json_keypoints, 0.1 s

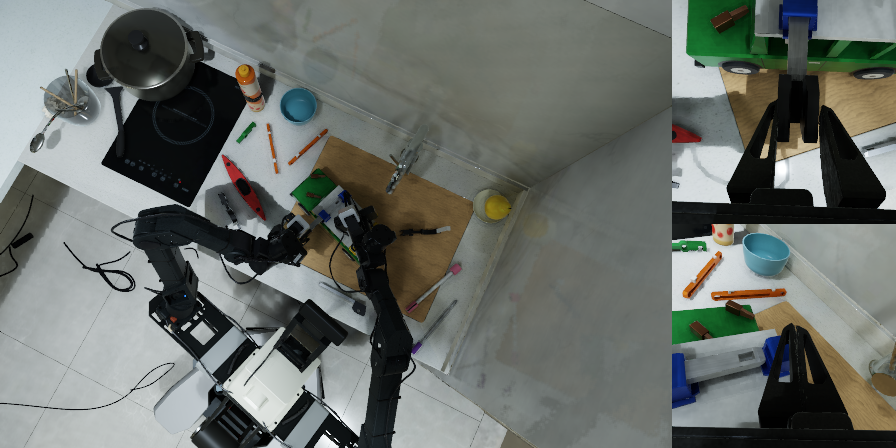R 473 161 176, 50 83 -25, 86 -45 24, 0. L 316 188 157, 65 -7 -76, -9 -100 2, 25. Camera 237 8 1458, 12 10 -99, 65 -76 1
{"right": {"points": [413.0, 62.3, 206.7, 464.6, 165.9, 173.7, 481.8, 157.0, 178.5]}, "left": {"points": [238.3, 196.5, 248.4, 313.8, 165.8, 157.5, 317.7, 210.4, 156.7]}}

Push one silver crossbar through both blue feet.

{"right": {"points": [414.0, 63.5, 201.6, 465.9, 167.2, 169.2, 483.1, 158.1, 173.7]}, "left": {"points": [238.4, 196.7, 248.4, 314.8, 178.2, 157.3, 316.6, 198.1, 156.9]}}
